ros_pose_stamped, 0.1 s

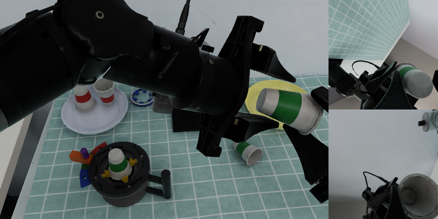R 232 -106 340, 84 52 14, 2 24 -97, 51. L 246 -64 352, 24 -84 -49, 56 -29 77, 48. Camera 17 49 586, 68 4 -73, 1 -100 -4
right_pose: {position: {x: 0.2323, y: -0.1063, z: 0.3398}, orientation: {x: -0.537, y: 0.373, z: -0.300, w: 0.694}}
right_gripper: {position: 0.0511}
left_pose: {position: {x: 0.2461, y: -0.0644, z: 0.3524}, orientation: {x: 0.802, y: 0.319, z: -0.049, w: 0.502}}
left_gripper: {position: 0.0477}

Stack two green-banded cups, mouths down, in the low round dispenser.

right_pose: {position: {x: 0.2324, y: -0.1064, z: 0.3399}, orientation: {x: -0.537, y: 0.373, z: -0.300, w: 0.694}}
right_gripper: {position: 0.0407}
left_pose: {position: {x: 0.2435, y: -0.0643, z: 0.3514}, orientation: {x: 0.805, y: 0.317, z: -0.051, w: 0.500}}
left_gripper: {position: 0.0468}
